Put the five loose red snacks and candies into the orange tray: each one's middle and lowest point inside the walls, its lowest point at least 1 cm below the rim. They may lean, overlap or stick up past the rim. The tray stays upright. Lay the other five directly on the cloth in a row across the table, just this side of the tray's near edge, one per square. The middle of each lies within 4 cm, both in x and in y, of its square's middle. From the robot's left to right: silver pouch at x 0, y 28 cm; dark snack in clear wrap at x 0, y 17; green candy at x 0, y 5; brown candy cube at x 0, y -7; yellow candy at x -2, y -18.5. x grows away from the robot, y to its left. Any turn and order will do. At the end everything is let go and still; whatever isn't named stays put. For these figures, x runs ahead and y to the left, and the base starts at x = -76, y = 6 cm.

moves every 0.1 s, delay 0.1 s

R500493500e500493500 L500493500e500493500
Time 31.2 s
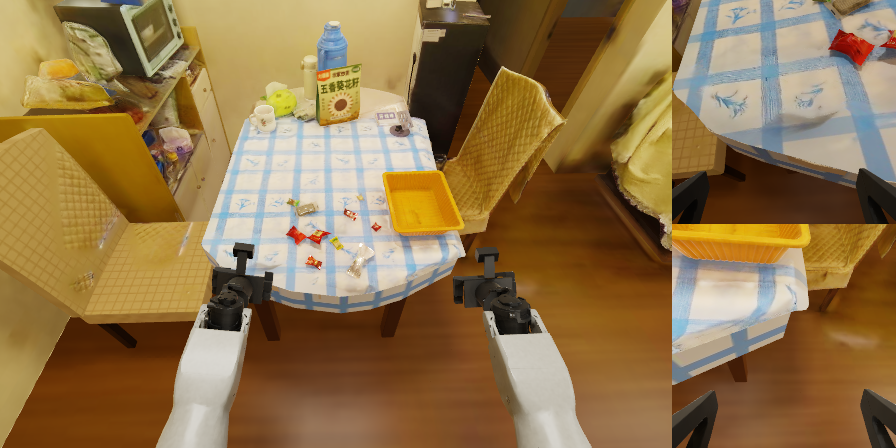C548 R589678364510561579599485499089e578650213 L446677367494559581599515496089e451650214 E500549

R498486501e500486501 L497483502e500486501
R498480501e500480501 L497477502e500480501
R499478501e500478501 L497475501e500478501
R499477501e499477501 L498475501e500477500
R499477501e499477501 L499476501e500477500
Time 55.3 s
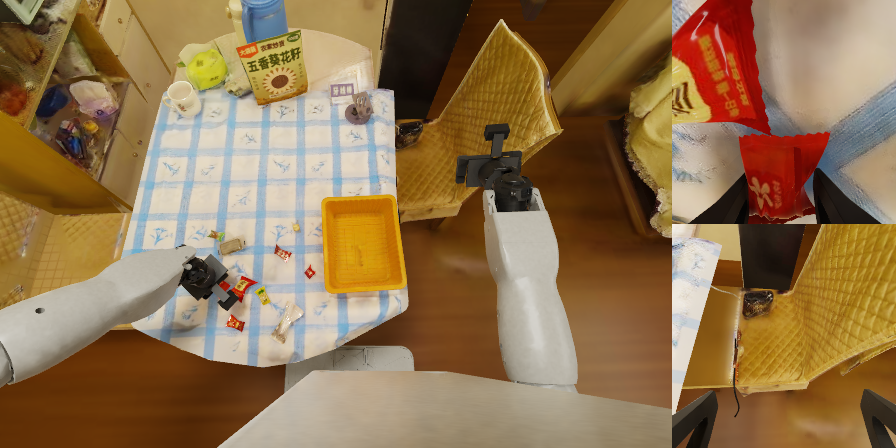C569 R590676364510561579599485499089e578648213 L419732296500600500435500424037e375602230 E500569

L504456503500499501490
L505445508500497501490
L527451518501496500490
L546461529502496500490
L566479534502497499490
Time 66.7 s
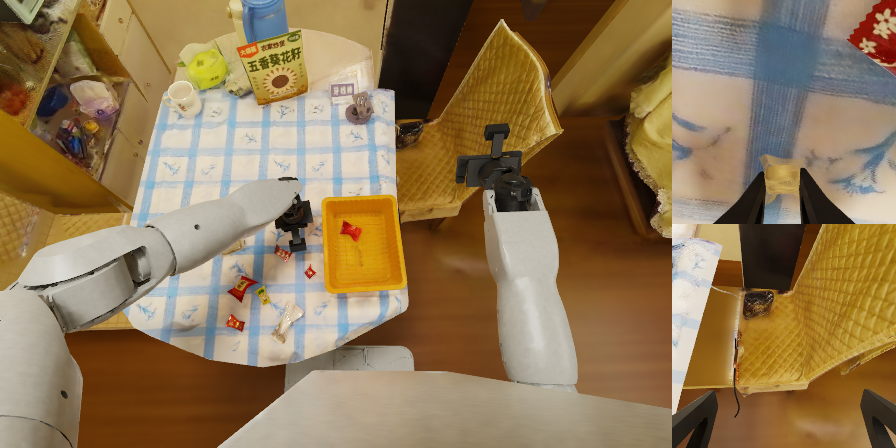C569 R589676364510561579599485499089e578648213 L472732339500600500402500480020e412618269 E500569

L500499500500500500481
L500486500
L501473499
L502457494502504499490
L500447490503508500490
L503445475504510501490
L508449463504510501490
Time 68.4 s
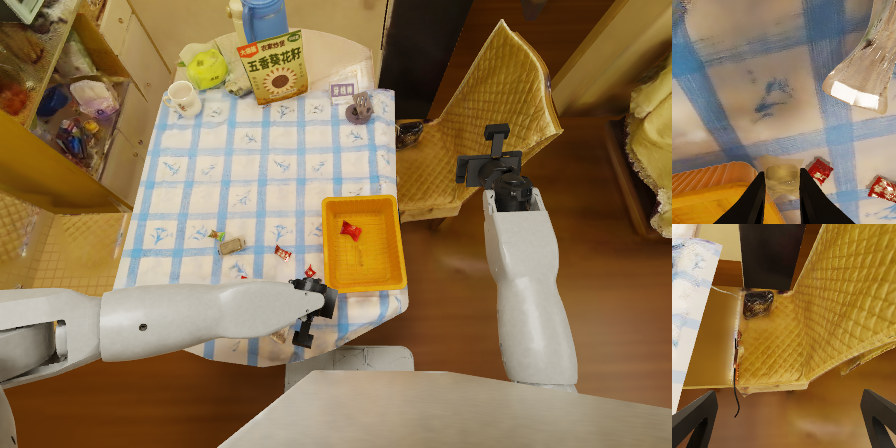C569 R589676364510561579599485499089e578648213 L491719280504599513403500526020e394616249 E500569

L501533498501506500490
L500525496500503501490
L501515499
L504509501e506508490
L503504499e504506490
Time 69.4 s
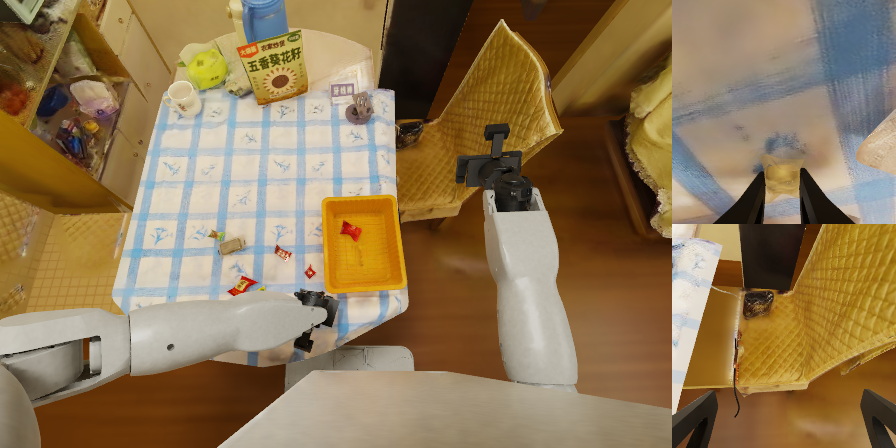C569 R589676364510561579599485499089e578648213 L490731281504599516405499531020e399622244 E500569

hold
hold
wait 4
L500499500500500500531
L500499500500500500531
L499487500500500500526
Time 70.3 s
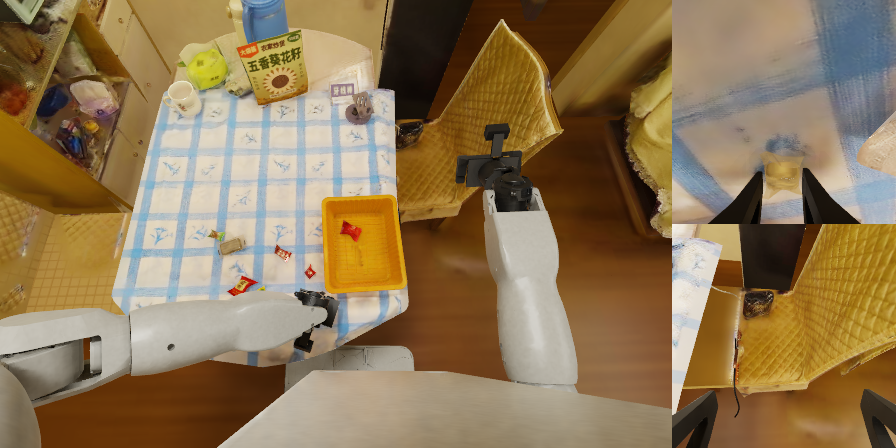C569 R589676364510561579599485499089e578648213 L491731281504599516405499531033e398622244 E500569

L499474500500500500507
L491463498497503500500
L480460496495506502500
L463469495496507504500e470473494
L455480494497507504500e469472490
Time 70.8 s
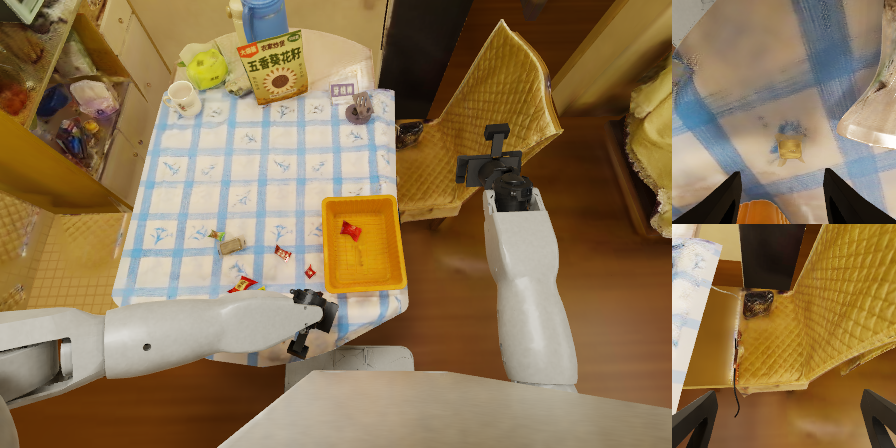C569 R589676364510561579599485499089e578648213 L489718276505600508407502537049e392617243 E500569

L452493487495507504500
L452501484494507504500
L464505490496506503500
L475506497499504503500
L488502503
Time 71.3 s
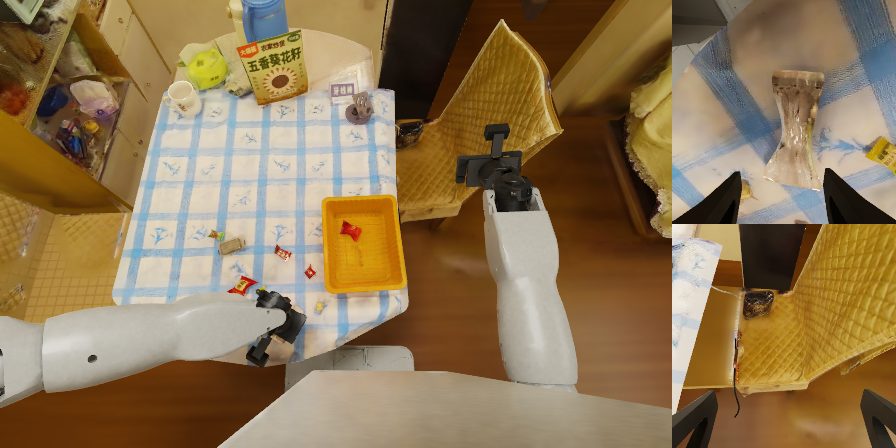C569 R589676364510561579599485499089e578648213 L470717268501600499412501548049e381607239 E500569

L496499505
L498498505
L498498504
L498497504
L498497504
L498498503
L498499502
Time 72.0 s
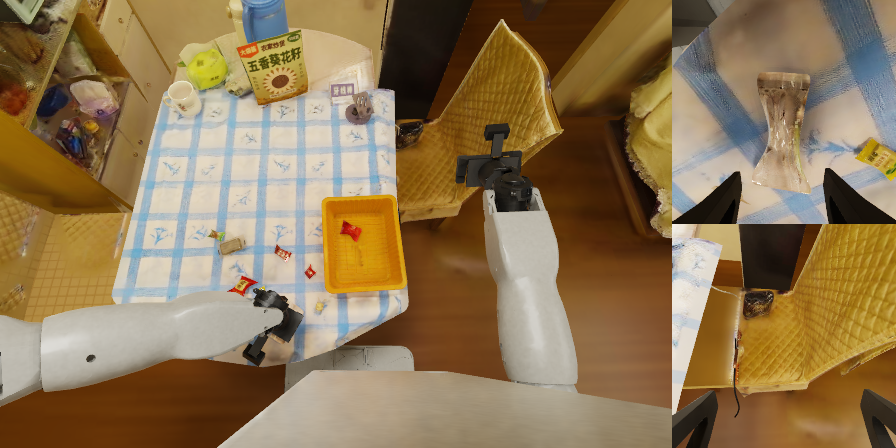C569 R589676364510561579599485499089e578648213 L468718270500600500413500549049e381606239 E500569

L498499501
hold
hold
hold
hold
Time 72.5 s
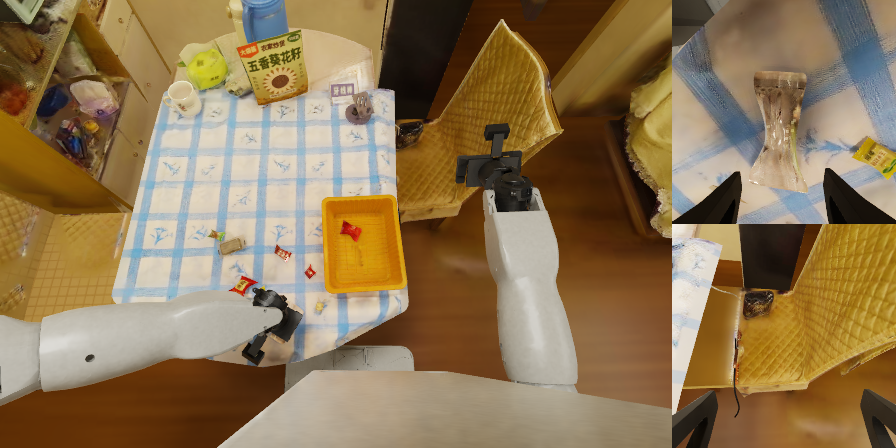C569 R589676364510561579599485499089e578648213 L468718270500600500413500549049e381606239 E500569

hold
L502507497499500500518
L502516495499500500518
L502522495500500500510
L505523496
L505523495
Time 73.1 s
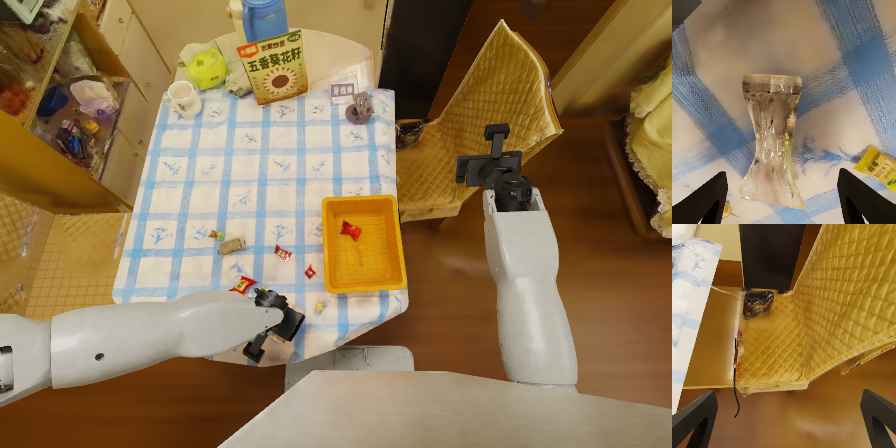C569 R589676364510561579599485499089e578648213 L467724271500600500413499549066e383609240 E500569

L504523496
L504517497e509511494
L504512497e507509493
L503506494
L503502493
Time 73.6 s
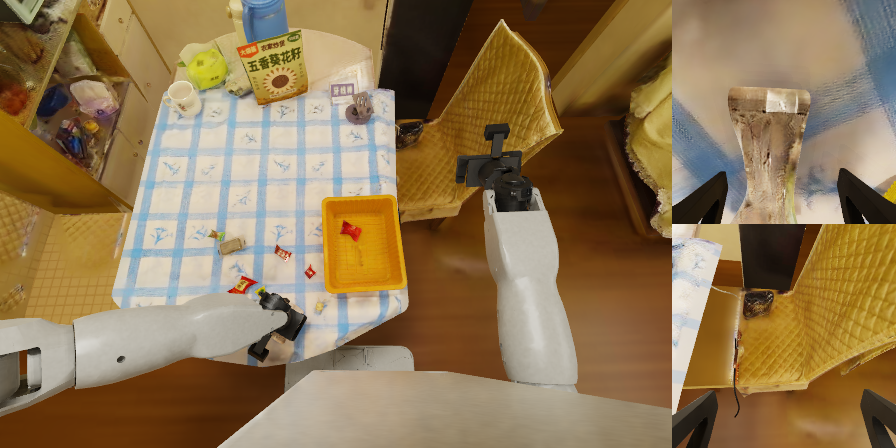C569 R589676364510561579599485499089e578648213 L468732271500600501413499549066e386613239 E500569

L503500495
L502500496
L502500496
L502500496
L502499497
hold
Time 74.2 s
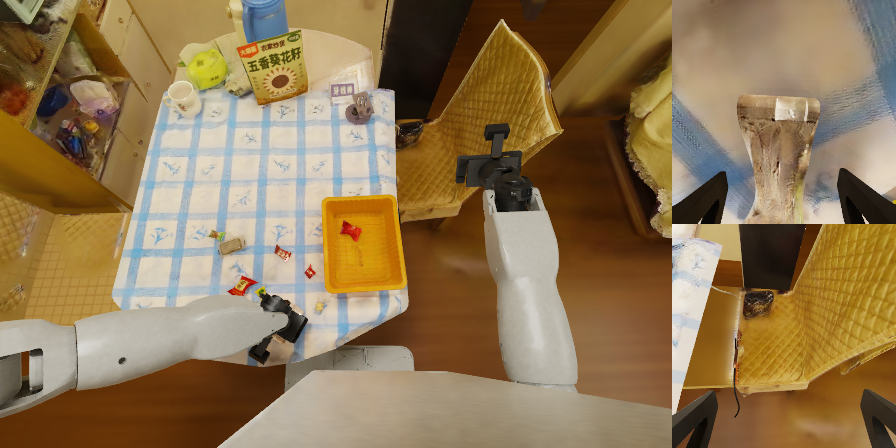C569 R589676364510561579599485499089e578648213 L468732270500600500413500549066e386613238 E500569

hold
hold
hold
L500499501500500500460
L500499501500500500460
L500499500500500500460
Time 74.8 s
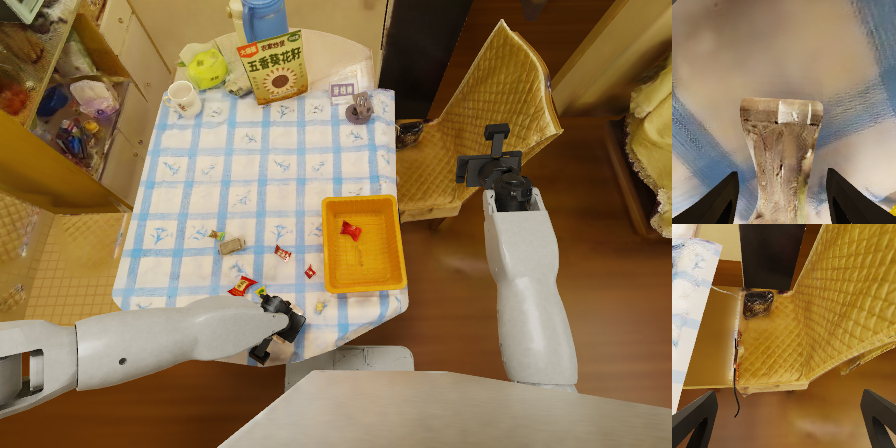C569 R589676364510561579599485499089e578648213 L468732270500600500413500549046e387613238 E500569

L500499500500500500461
L500499500500500500461
L500499501500500500461
L498486501
L497474501
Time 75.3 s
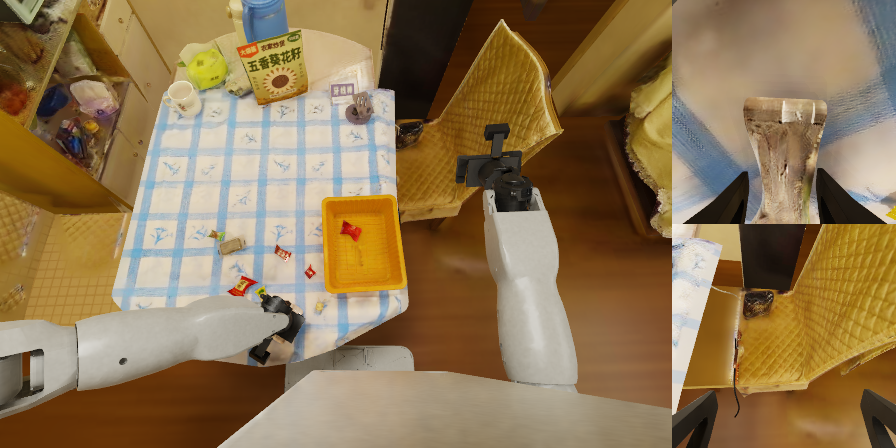C569 R589676364510561579599485499089e578648213 L469732269500600500413500549040e385611238 E500569

L476468503
L454469509500501501490
L435478515
L428485519502501503490
L431492516
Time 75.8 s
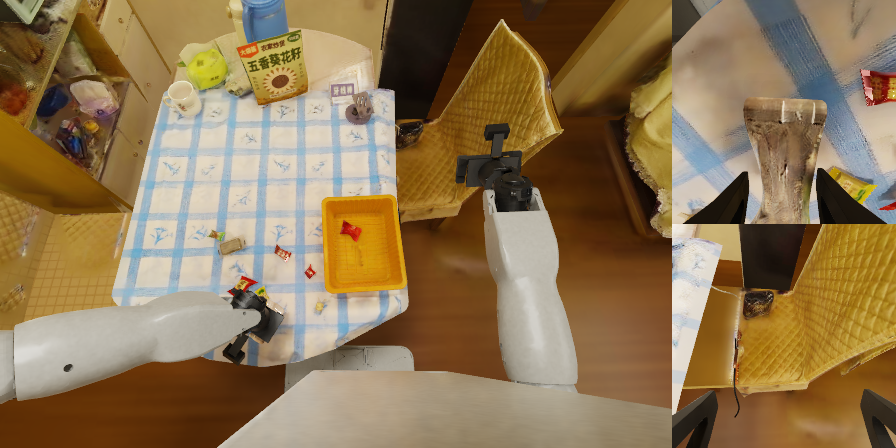C569 R589676364510561579599485499089e578648213 L451720271502600499414502551040e374599235 E500569

L432494514501502502490
L432498513
L431498514501501502490
L432502515501501501490
L434505515501501501490
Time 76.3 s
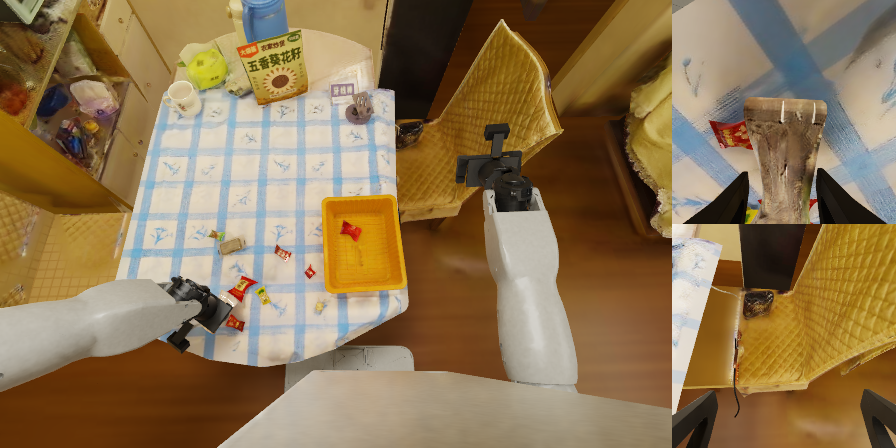C569 R589676364510561579599485499089e578648213 L424720275502600498416503554040e366586231 E500569

L444512513502501502490
L458517511
L479520506e505512499
L495520504e508517499
L506517500
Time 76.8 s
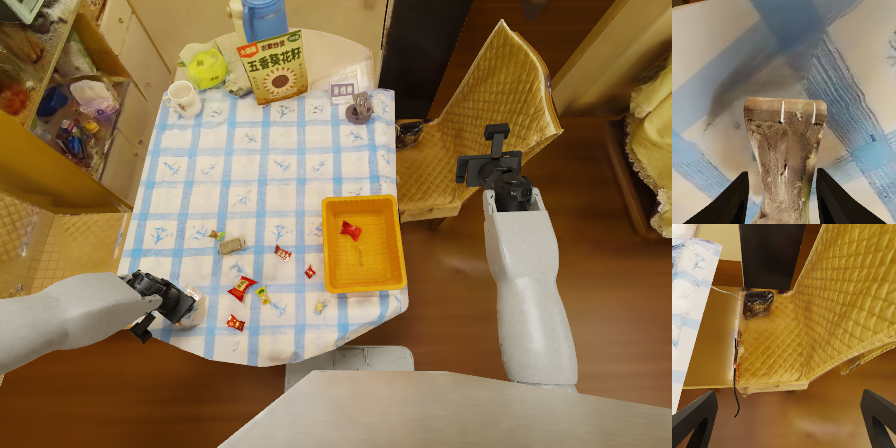C569 R590676364510561579599485499089e578648213 L401727282499600501417498555040e365584230 E500569

L505515492
L502507493
hold
L498498503
L497498502
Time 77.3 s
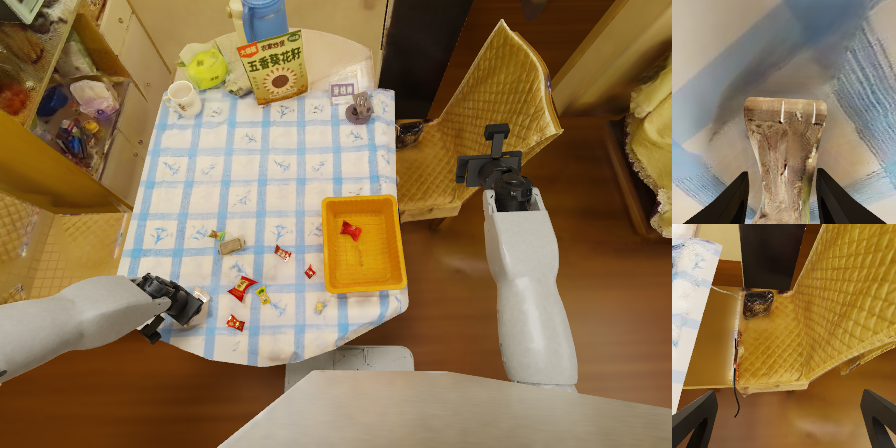C569 R590676364510561579599485499089e578648213 L404732280500600500417501556040e367588230 E500569

L498498502
L498498502
L499498501
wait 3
L499499500500501500531
L500499500500501500531
L501486500499500500527
L502474500499500500508
L508463504501502499500
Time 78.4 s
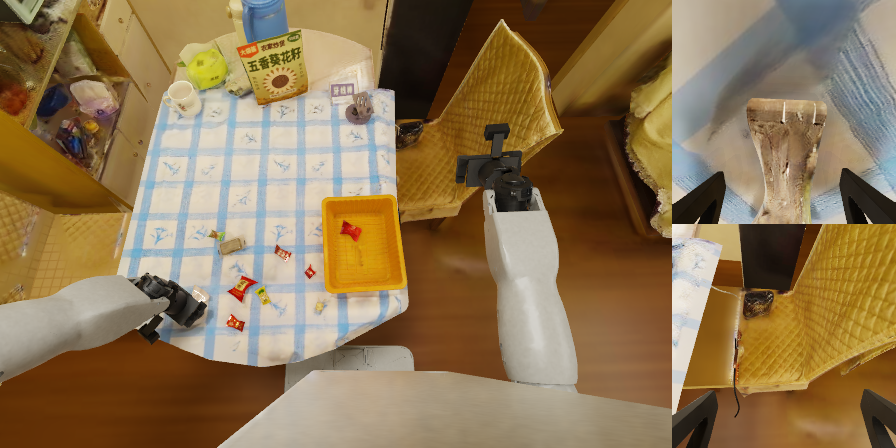C569 R590676364510561579599485499089e578648213 L405729278501600498418502557069e366586229 E500569

L514458511504504498500
L528466516505505497500
L537477518505505498500
L546490519504506497500
L551496519503506496500
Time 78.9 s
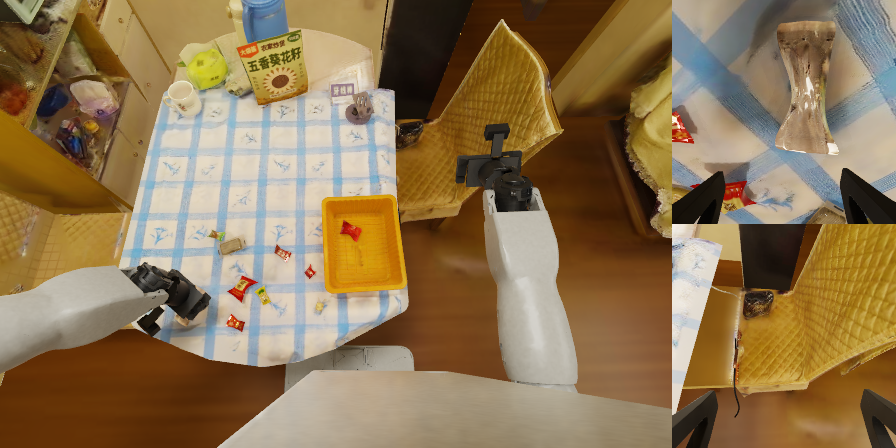C569 R590676364510561579599485499089e578648213 L414716285503600505421500561069e364581228 E500569

L550500519504506496500
L547501519504506496500
L534504514503505497500
L525506510502503498500
L513504506
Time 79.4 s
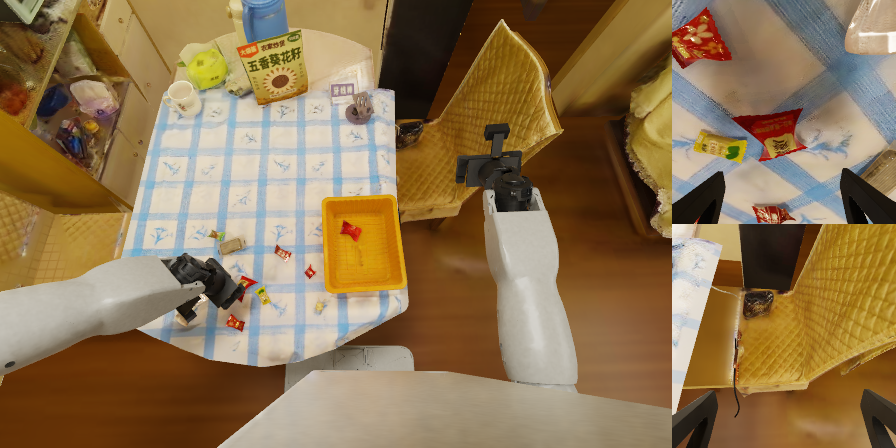C569 R589676364510561579599485499089e578648213 L435717292511599510426501568069e368589234 E500569

L505501503
hold
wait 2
L500507495500496500500
L500515489500491500500
L502523488499488500500
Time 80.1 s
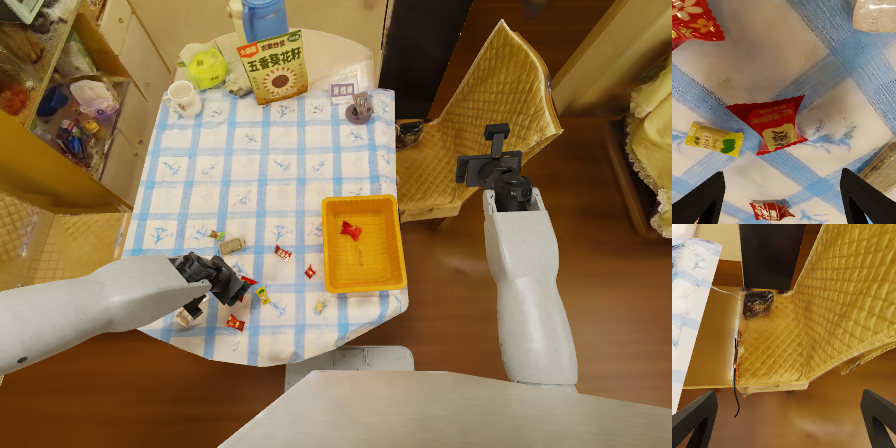C569 R589676364510561579599485499089e578648213 L436718295510599513424499565069e370591235 E500569

L505529485498488499500
L506527489499493499500
L505523494
L503516498
L503512498
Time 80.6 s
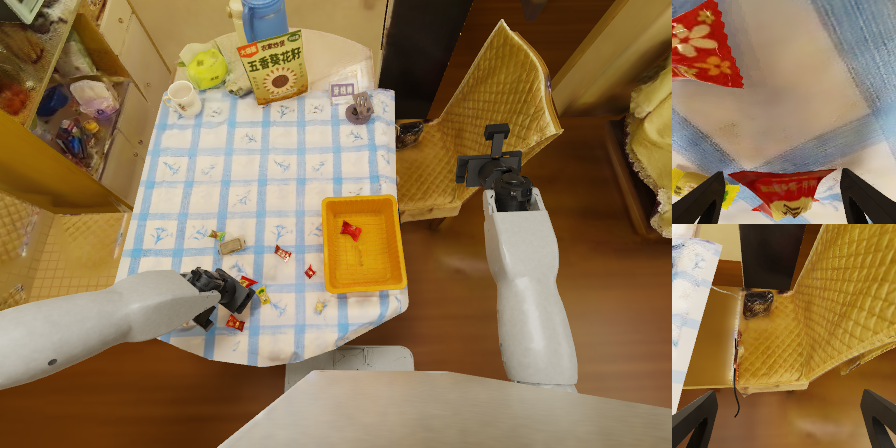C569 R589676364510561579599485499089e578648213 L435731291507599513416499554069e374598234 E500569

L503505498
L504502497
L503500497
L503500497
L503500497
L503500497
L502500497
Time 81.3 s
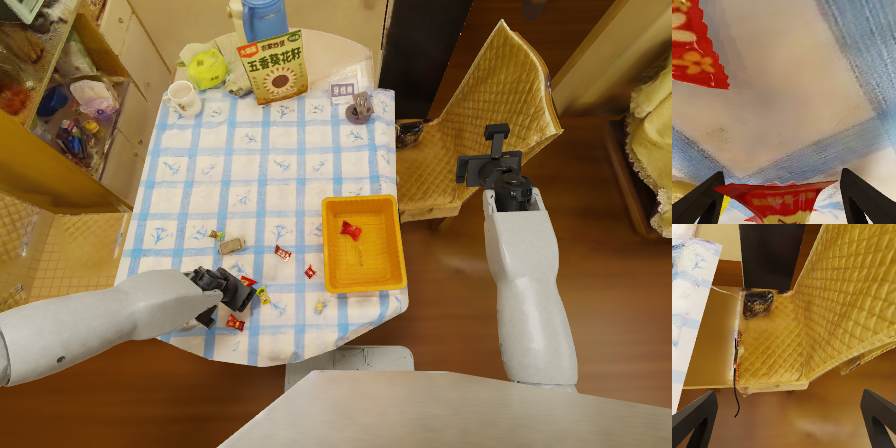C569 R590676364510561579599485499089e578648213 L436732291508599514416499554069e375600235 E500569

L501499498
hold
hold
hold
L500499500500500500460
L500499500500500500460
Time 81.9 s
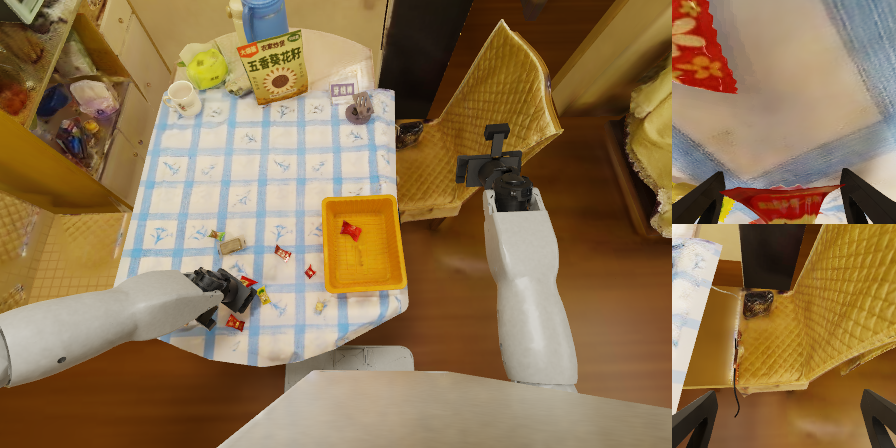C569 R590676364510561579599485499089e578648213 L436732291508599513416500554063e375600235 E500569

L500499500500500500460
L500499500499500500460
L500499499499500500460
L500499500500500500460
L500486501
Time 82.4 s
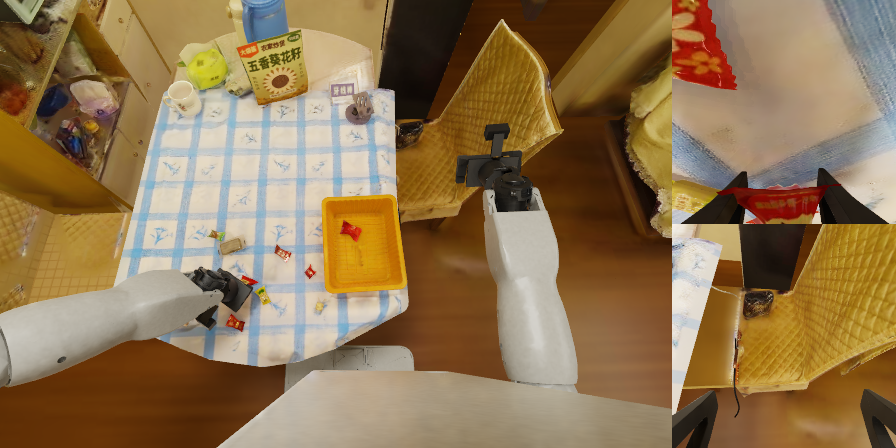C569 R589676364510561579599485499089e578648213 L437732291508599513416500554042e374599235 E500569

L501474501
L510458502499497500490
L515449506499493502490
L539453514499491501490
L559463516498492500490
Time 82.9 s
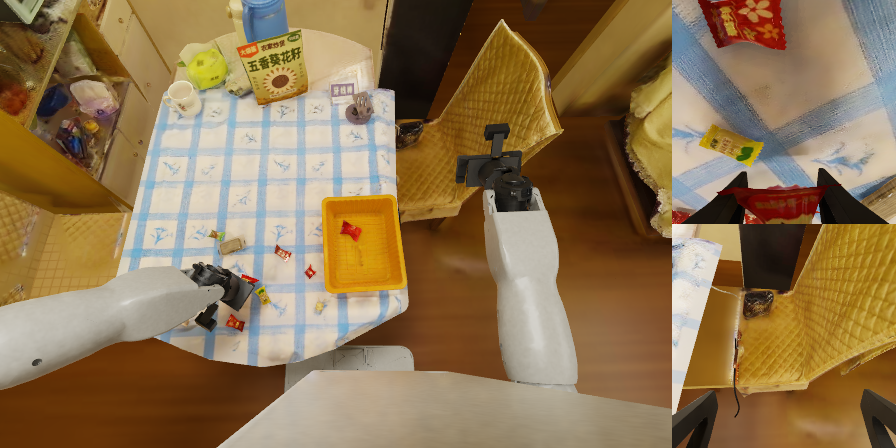C569 R589676364510561579599485499089e578648213 L441718291505599511413499548042e373596234 E500569

L577479514497493499490
L586489513498493498490
L586495514498493499490e547540537
L587497515497492499490e553538540
L589496521498491500490e561538541
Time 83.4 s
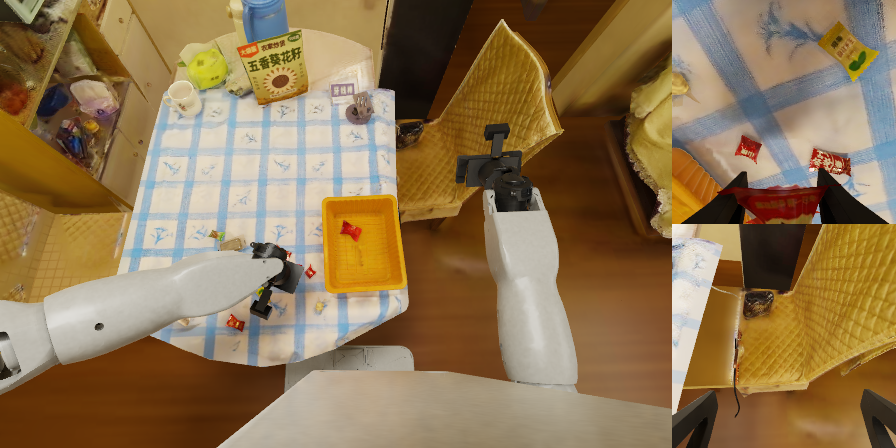C569 R589676364510561579599485499089e578648213 L473711295502600507407500536042e386610243 E500569

L594493526499490500490e570540540
L600496525498489500490e579540538
L607500523497488500490e589540536
L604507521497488500490e592537531
L585506517497490500490e577528524
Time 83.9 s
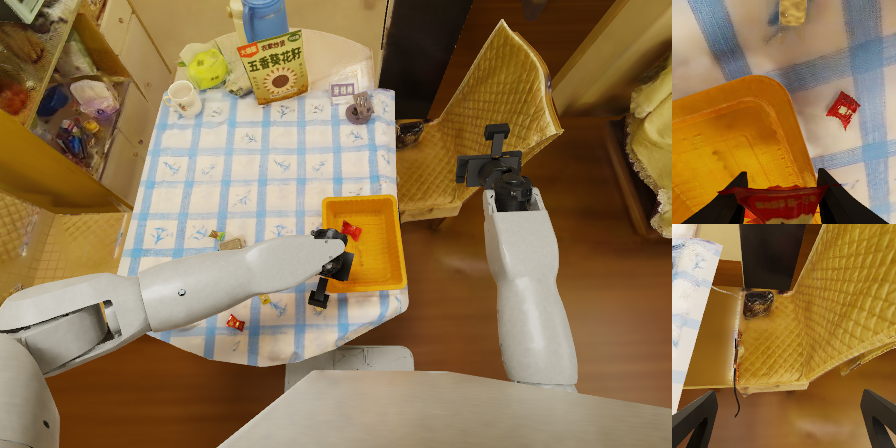C569 R589676364510561579599485499089e578648213 L501712302500600505403499525042e408623255 E500569

L583511516497490500490e579526521
L565509512498492499490e562518515
L552519510498491499490e555515509
L539528507497491500490e548513504
L519527504497492500490
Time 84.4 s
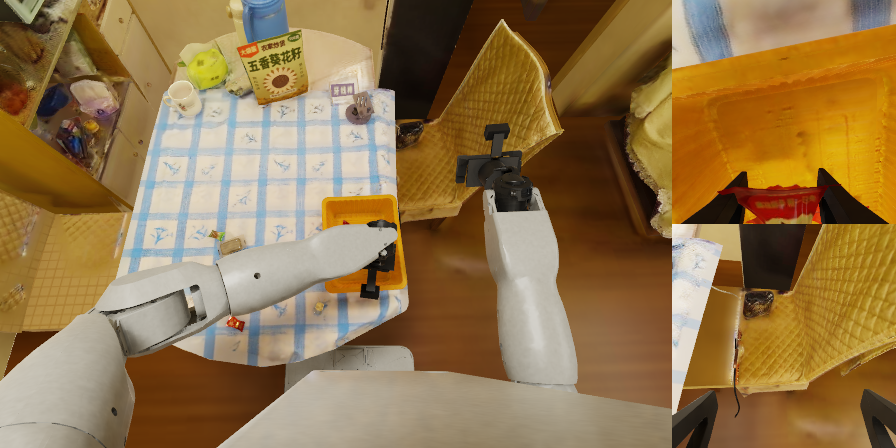C569 R589676364510561579599485499089e578648213 L528721308500600502401499510042e432632261 E500569

L506522501498494500490
L497517499499496501490
L497512499
L500504500
L503499500
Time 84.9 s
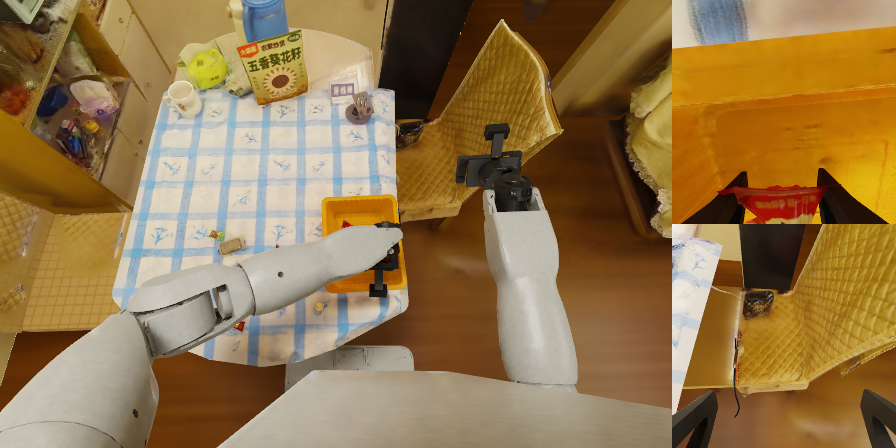C569 R589676364510561579599485499089e578648213 L528728309499600500400499504042e440635260 E500569

L502498500
hold
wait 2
L500499500500500500514
L500499500500500500514
L499487500500499500513
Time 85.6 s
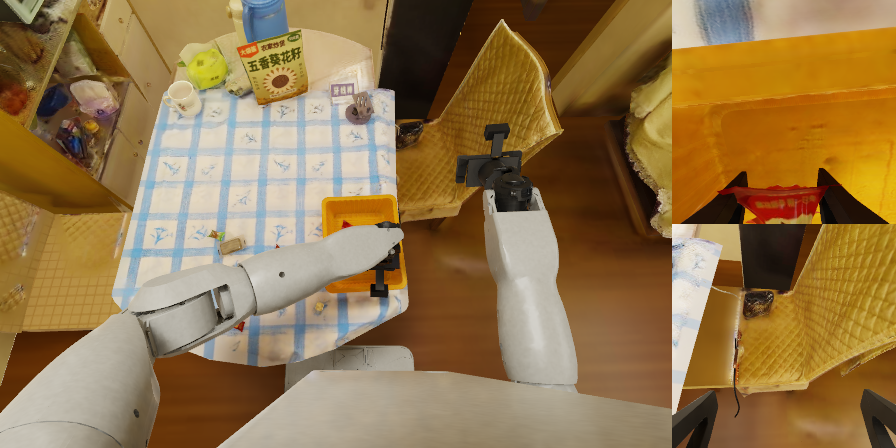C569 R589676364510561579599485499089e578648213 L529728309499600500400499504046e440634260 E500569

L498474500500497500500
L484462496500494499500
L467458495500491500500
L447471490500491501500
L457490492499495502500
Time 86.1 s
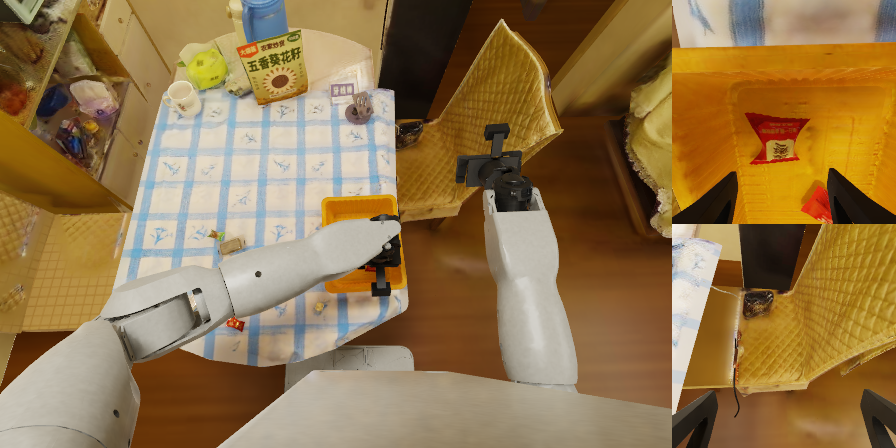C569 R589676364510561579599485499089e578648213 L525712307502600500400502496054e431633258 E500569

L454495488499494502500
L470495490499496501500
L461494487499495500500
L468499494500496501500
L456499490500494501500
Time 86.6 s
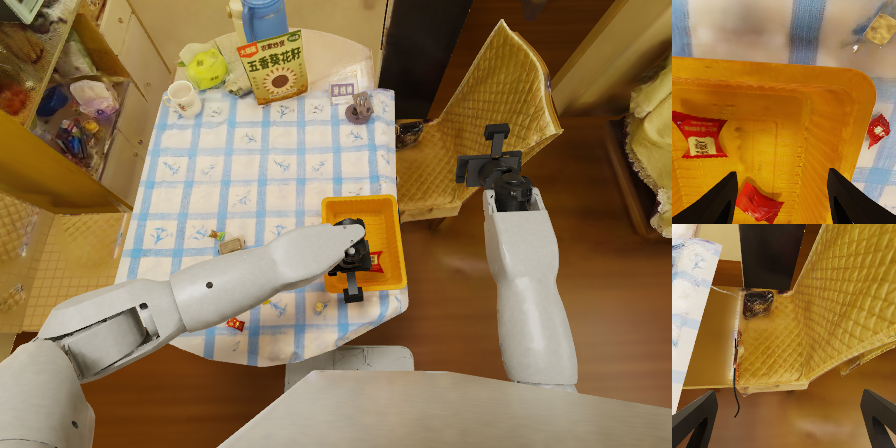C569 R590676364510561579599485499089e578648213 L507710303500600500401500487054e415629252 E500569

L468500493499495501500
L457500487499494501500
L445500487500492501500
L456500489500494501500
L446503487499494502500
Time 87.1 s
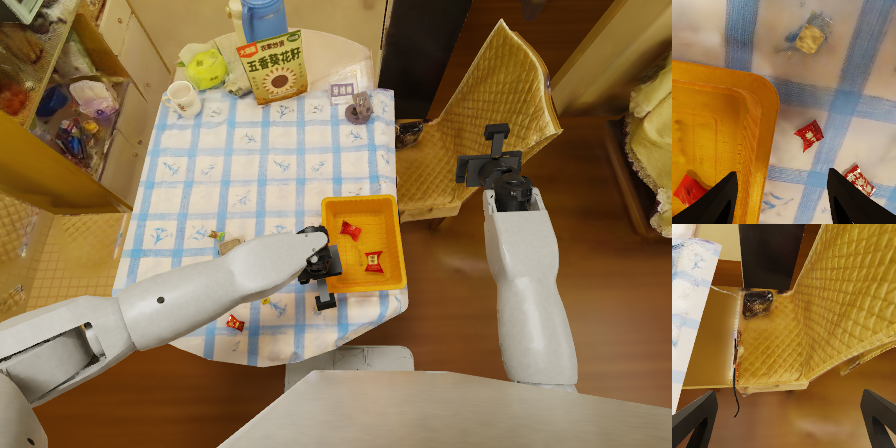C569 R589676364510561579599485499089e578648213 L488709299500600500403500477054e400623244 E500569

L444501486499492500500
L435502482499490500500
L425507482499490503500
L436513483499490503500
L452516485499490501500
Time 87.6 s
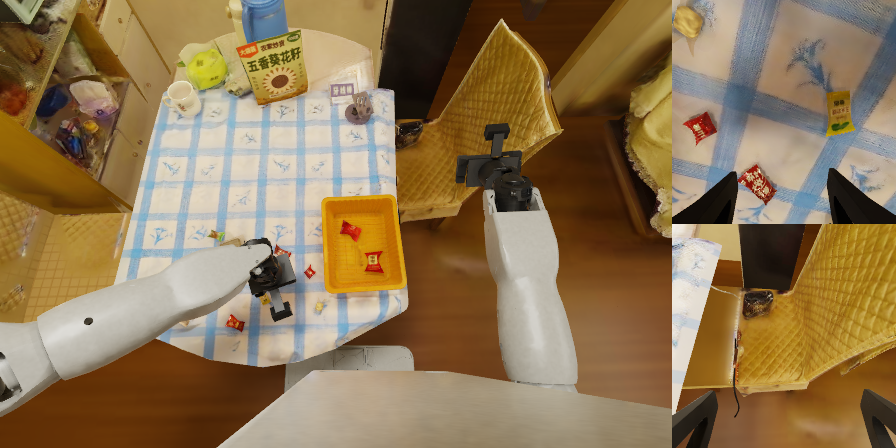C569 R589676364510561579599485499089e578648213 L461711292500600500407500463054e384612234 E500569

L473517491499493500500
L484517494499495501500
L494510498
L500503499
hold
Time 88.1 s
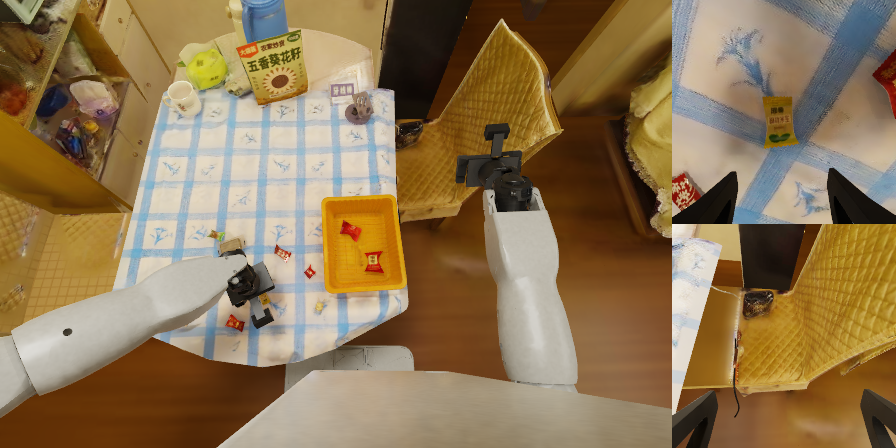C569 R589676364510561579599485499089e578648213 L450719289499600499411499454054e380609229 E500569

hold
hold
L503508496
L506516491
L507524491
L504528491
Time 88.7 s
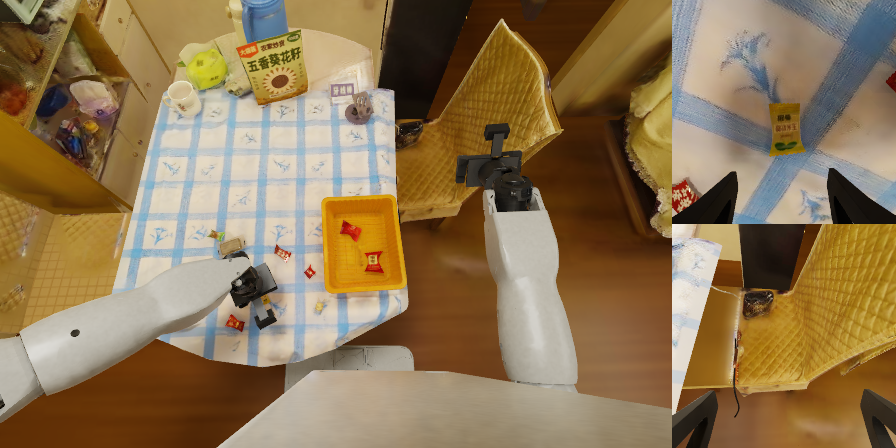C569 R589676364510561579599485499089e578648213 L452723288500600500411500454054e382611229 E500569

L501526496
L501521499
L500515500
L500510500
L500504499
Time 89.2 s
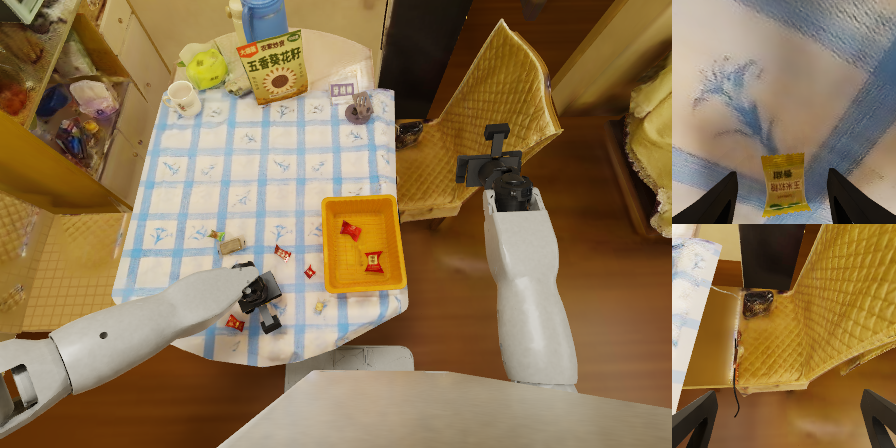C569 R589676364510561579599485499089e578648213 L453733287499600500412500453054e386615229 E500569

hold
hold
hold
L500500499499501499460
L500500499499501499460
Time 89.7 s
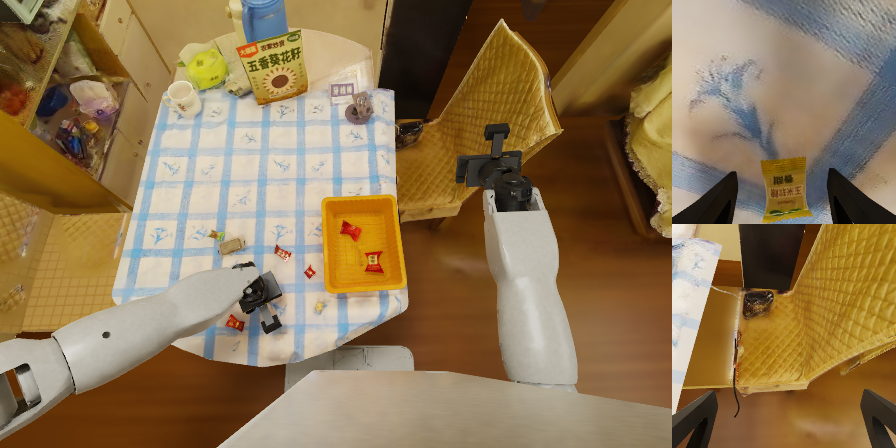C569 R589676364510561579599485499089e578648213 L453734287500600500411500454047e386616229 E500569

L500499499500500500460
L498500499500500501476
L499500499500500501476
L499499499500500500476
L500487499
L500475499
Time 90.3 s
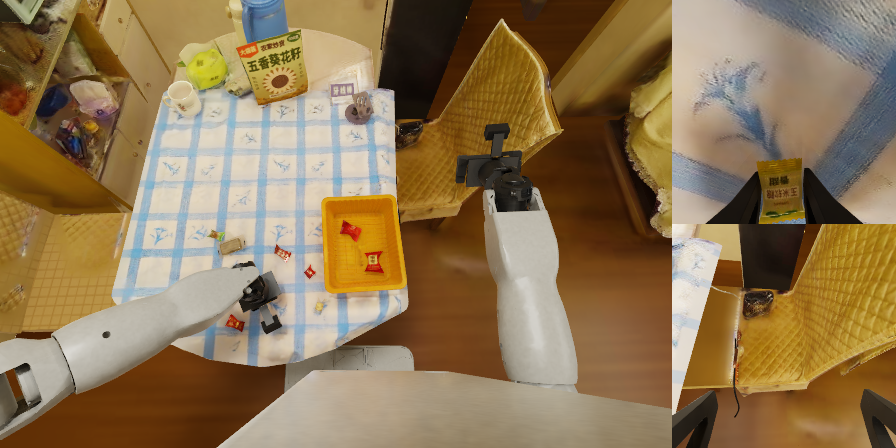C569 R589676364510561579599485499089e578648213 L453733287500600500411500454025e386615229 E500569

L511459498500503500490
L521451499500507501490
L540457499501509499490
L554467500502510498490
L563480497502512498490
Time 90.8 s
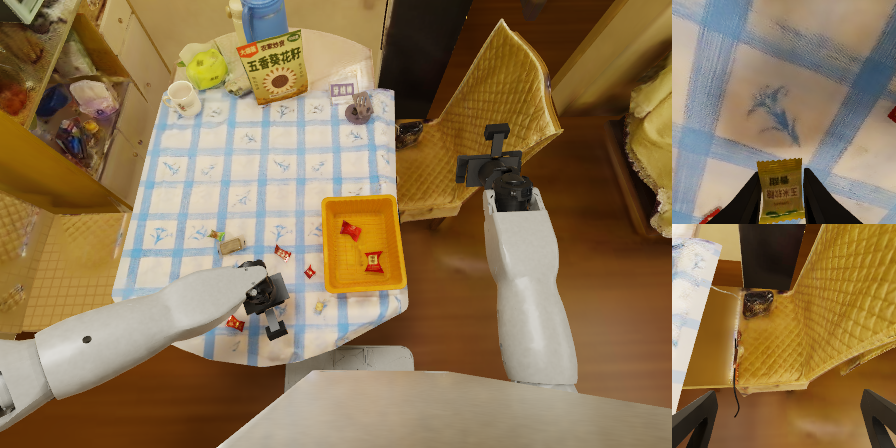C569 R589676364510561579599485499089e578648213 L462717283498600498407497462025e384613230 E500569

L568488493501512498490
L570492494500511498490
L568493497501511498490
L568497499502512498490
L565501497501511499490
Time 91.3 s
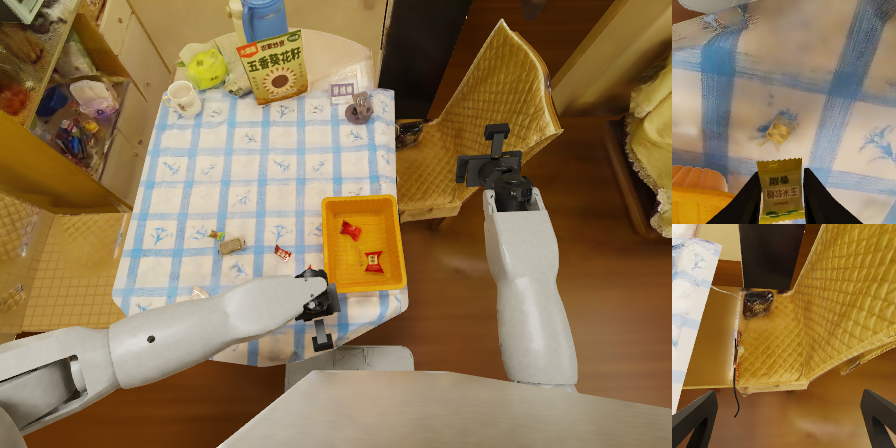C569 R589676364510561579599485499089e578648213 L496714277499600498401499484025e402627236 E500569

L563510496500511499490
L562517497501511498490
L545525500501510499490
L530529502501509499490
L512526504501505500490
